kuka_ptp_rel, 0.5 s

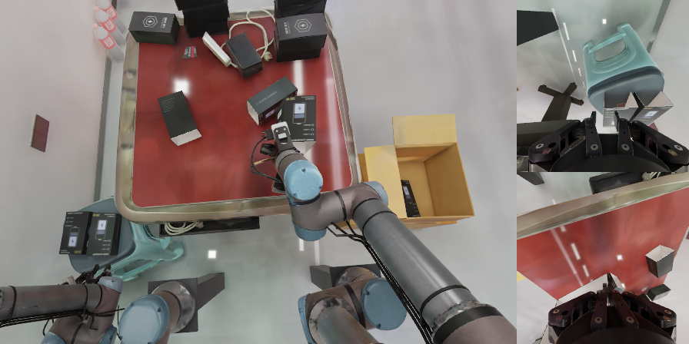R joints 100 -94 139 -170 -89 30, 455 -81 196, 58 11 -81, 23 93 30, 3. L joints 166 -29 142 -217 -133 77, 136 634 -121, 71 -1 -71, 8 100 6, 40. Camera 145 -33 1008, 28 2 -96, -8 -100 -4

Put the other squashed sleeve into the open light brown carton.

R: PTP_REL {A1 -28.96, A2 -16.79, A3 6.40, A4 21.84, A5 11.23, A6 -31.10}
R: GRIP(0.0)
L: GRIP(40.3)
